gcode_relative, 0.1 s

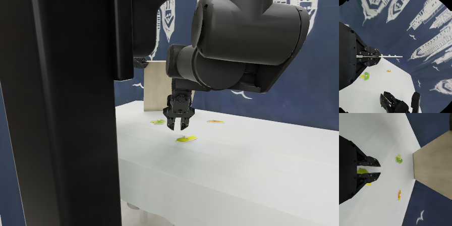R 199 -47 39, 58 40 -71, 56 -83 0, 23. L 254 141 237, 77 -53 -35, -62 -53 -57, 6. Camera -516 -463 321, 81 52 -28, 54 -84 1

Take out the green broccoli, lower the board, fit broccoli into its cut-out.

T1 G91 G1 X10.3 Y20.8 Z-1.0 A0.1 B0.1 C1.8 S23.9
T2 G91 G1 X0.0 Y0.0 Z0.0 A0.0 B0.0 C0.0 S0.0
